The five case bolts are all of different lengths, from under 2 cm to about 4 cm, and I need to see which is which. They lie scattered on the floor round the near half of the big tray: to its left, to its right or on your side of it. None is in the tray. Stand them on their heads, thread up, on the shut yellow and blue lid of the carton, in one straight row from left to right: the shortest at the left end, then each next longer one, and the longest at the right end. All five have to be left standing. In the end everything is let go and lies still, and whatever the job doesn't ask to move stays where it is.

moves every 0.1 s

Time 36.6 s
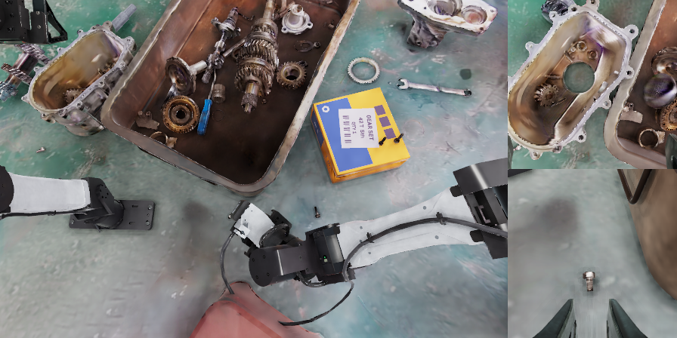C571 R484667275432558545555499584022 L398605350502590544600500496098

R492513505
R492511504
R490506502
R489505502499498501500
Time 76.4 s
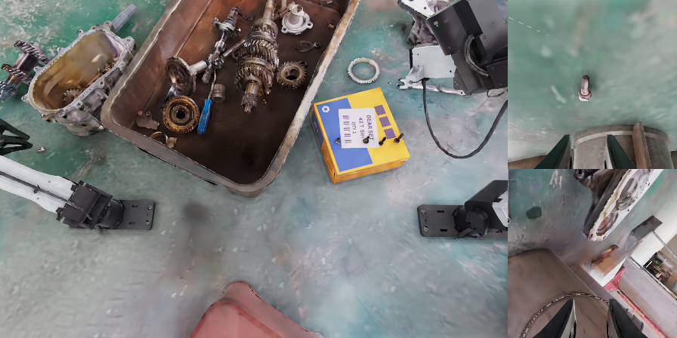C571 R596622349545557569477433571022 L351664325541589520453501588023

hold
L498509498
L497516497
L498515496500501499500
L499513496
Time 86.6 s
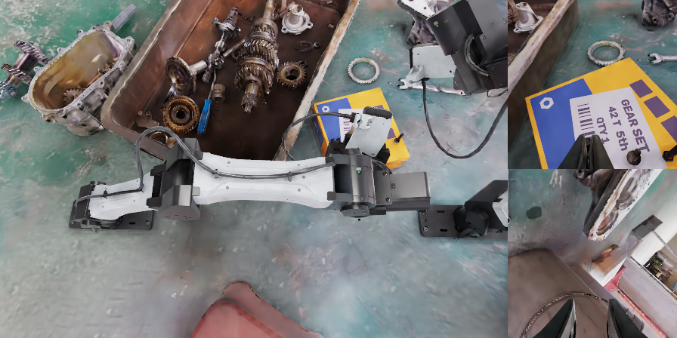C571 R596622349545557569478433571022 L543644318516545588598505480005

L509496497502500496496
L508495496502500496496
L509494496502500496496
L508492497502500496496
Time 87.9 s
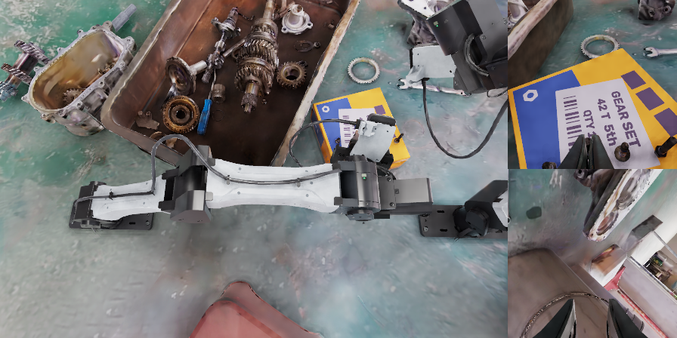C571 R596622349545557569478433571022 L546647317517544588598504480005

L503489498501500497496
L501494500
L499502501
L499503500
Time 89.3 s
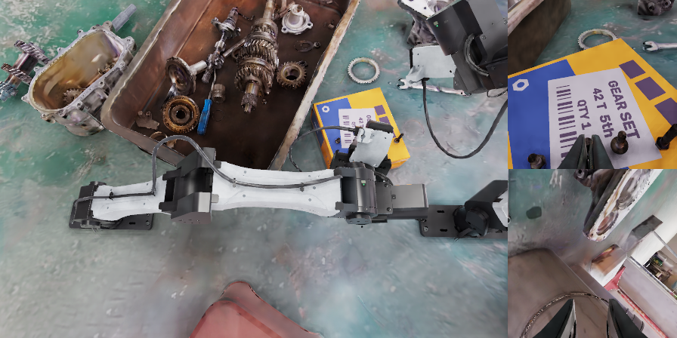C571 R596622349545557569478433571022 L547654317516543589598504480005

L497501500
L497496500
L497497500
L497500500
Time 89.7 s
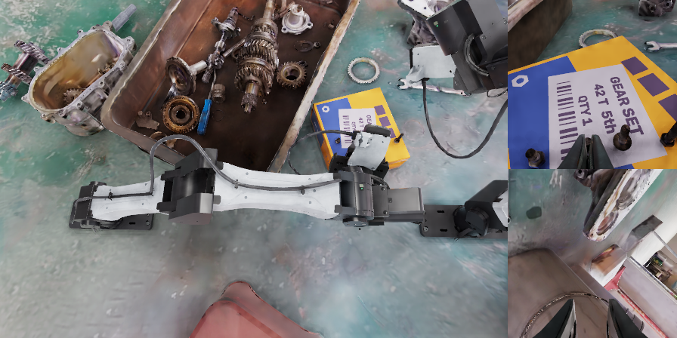C571 R596622349545557569478433571022 L546655317517541590598503480005

L497503500497501499496
L497504500497501499496
L497506500496501500496
L497506500496501501496
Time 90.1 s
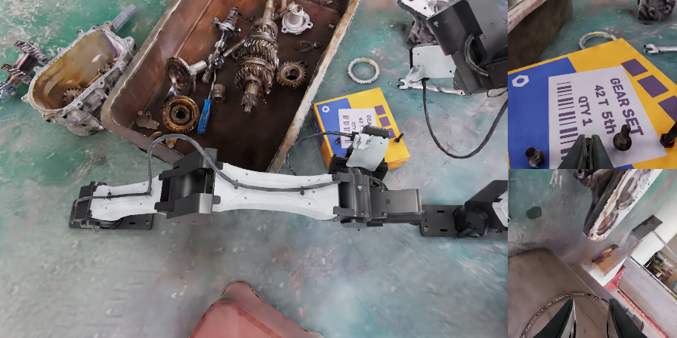C571 R596622349545557569478433571022 L546655317517539590598502481005

L498506500495501501496
L498506500495501501496
L498505500495501501496
L498505500495501501496
L498505500495501501496
L498505499496502501496
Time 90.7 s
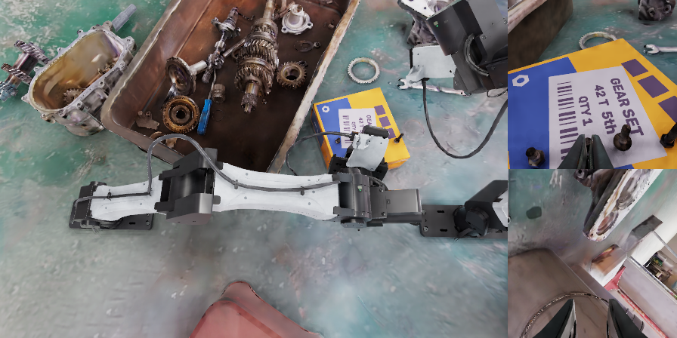C571 R596622349545557569478433571022 L546655317517539590598502481005

L498505498496502501496
L499503499497502502518
L501501500497501502518
L501500501499501502513
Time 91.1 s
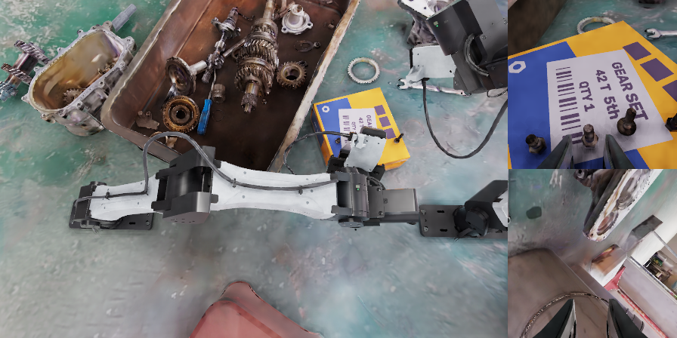C571 R596622349545557569478433571022 L545657315518546587598503479021

L503491504503499498500
L504490504503499498500
L504490504503499498500
L504490504504499497500
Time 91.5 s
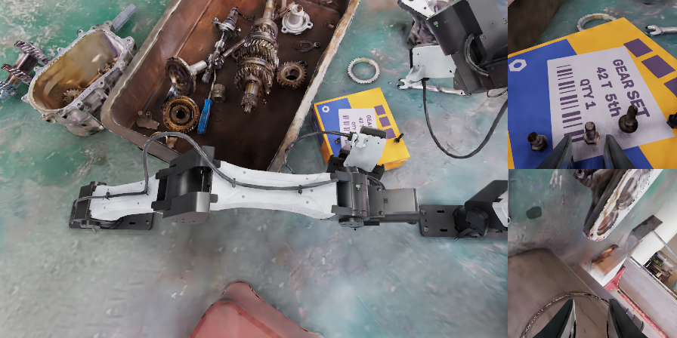C571 R596622349545557569478433571022 L545657315518547587598503478022

L504490505504499497500
L504491505504499497500
L502491505504499498500
L501492505504498499500
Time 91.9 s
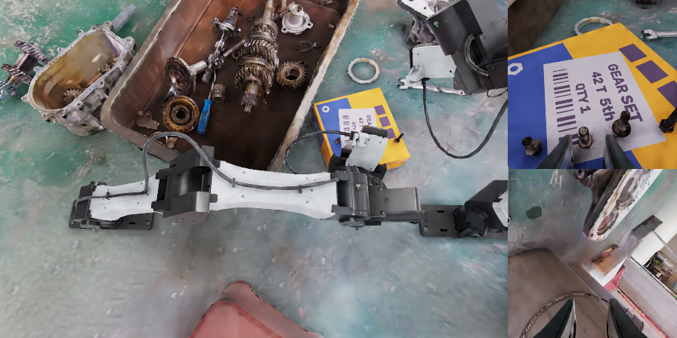C571 R596622349545557569478433571022 L546656315519545587598502478022

L500495504503498499500
L499498503
L498504501
L498505500
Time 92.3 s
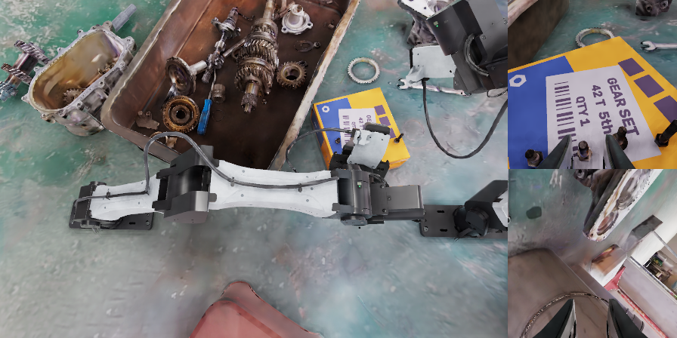C571 R596622349545557569478433571022 L547654316518543588598501479022

L499505500
L499504500
L499503499
hold
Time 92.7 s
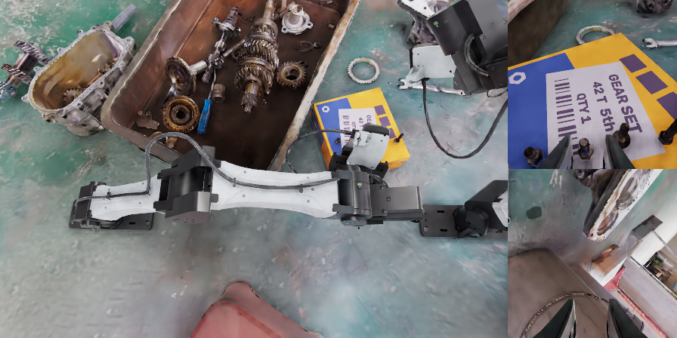C571 R596622349545557569478433571022 L546655316518543589598502479022

hold
hold
L500494500
L500487500
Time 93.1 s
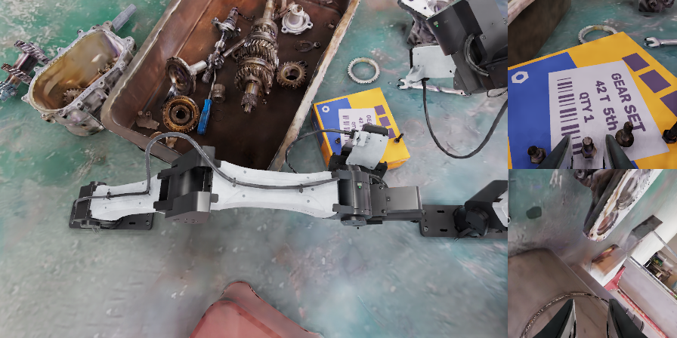C571 R596622349545557569478433571022 L546655316517543589598503480022

L502478500
L503472499
L497473494
L490477488
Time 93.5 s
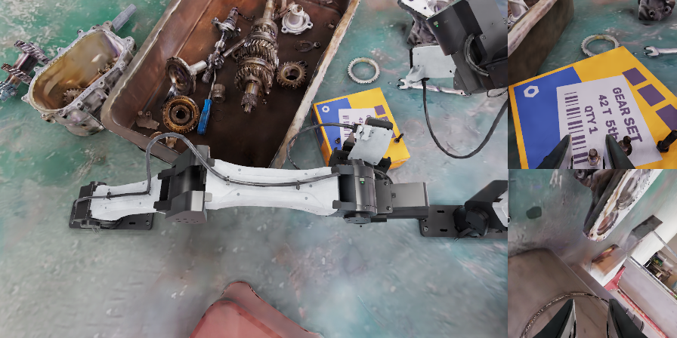C571 R596622349545557569478433571022 L545649317516544589598504480022

L481476480
L473469474500501497500
L471459466500501494500
L470457464501501492500
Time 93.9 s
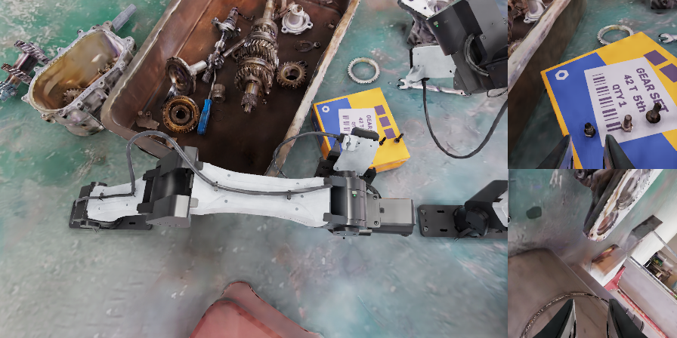C571 R596622349545557569478433571022 L537648311514545588597510480022

L479465474501500491500
L477473476500500492500
L475478478500500494500
L474478476500500494500
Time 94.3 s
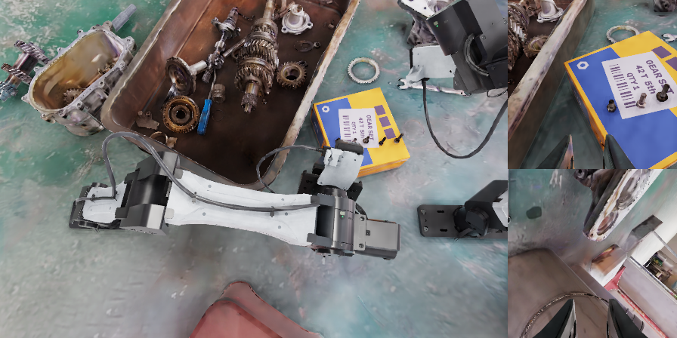C571 R596622349545557569478433571022 L529644303514544589598508480022

L478476477500500492500
L481478480500500492500
L484480485500500493500
L486482487500500493500
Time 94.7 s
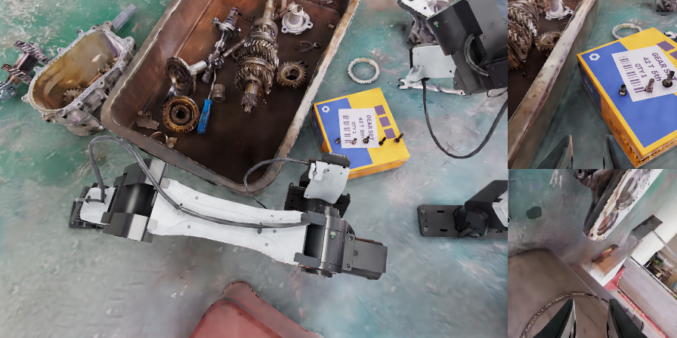C571 R596622349545557569478433571022 L524642298515543589598506480022

L488482489499500494500
L489482489499501495500
L489482490499501495500
L488483490499501495500
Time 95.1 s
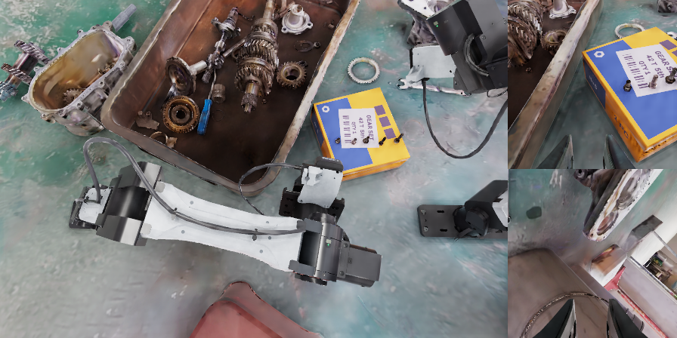C571 R596622349545557569478433571022 L521641296515543589598505481022

L488484489499501496500
L491484491499501496500
L494485493499501496500
L495485495499501496500
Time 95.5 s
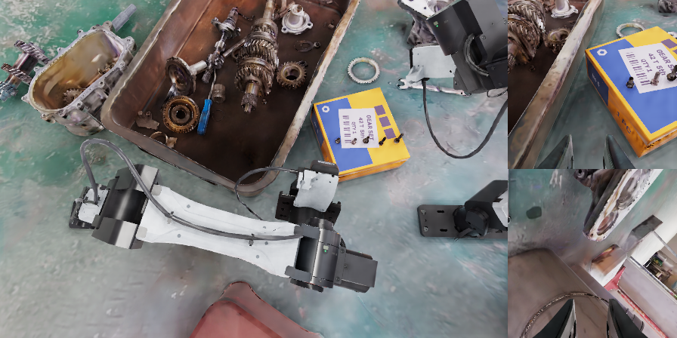C571 R596622349545557569478433571022 L520641295515543589598504481022

L495485495499501496500
L495485495499501497500
L495485495499502497500
L496487496499502497500
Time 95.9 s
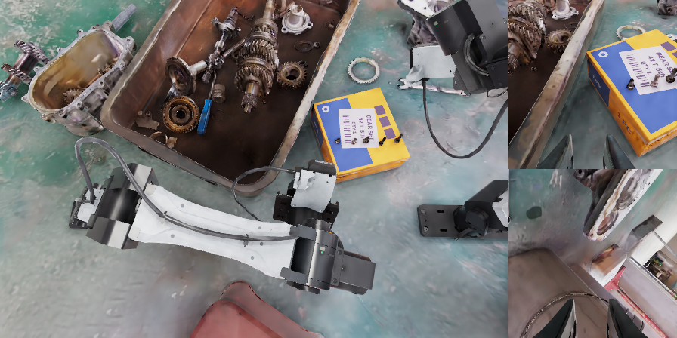C571 R596622349545557569478433571022 L519638294516543589598503481022

L498492498
L500498499
L501503499
L501503499
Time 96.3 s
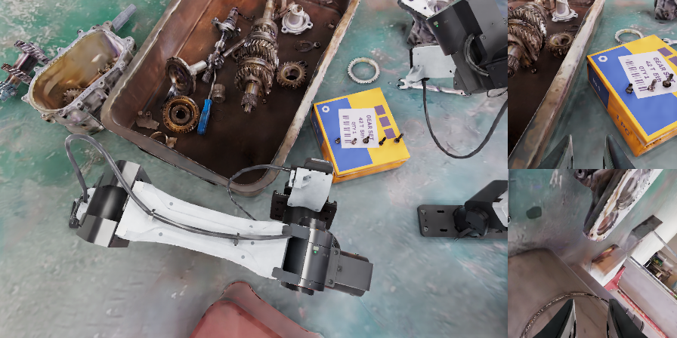C571 R596622349545557569478433571022 L518636294517543589598501480022

L501503500
L501503500
L500502500
hold
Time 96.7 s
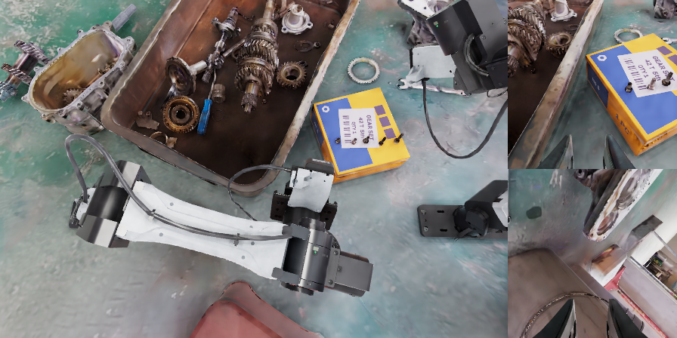C571 R596622349545557569478433571022 L518637294518543589598502480022

hold
hold
hold
hold
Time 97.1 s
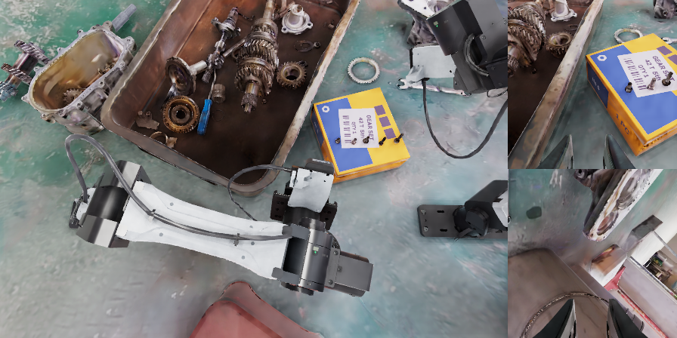C571 R596622349545557569478433571022 L518637294518543589598502480022

hold
hold
hold
hold
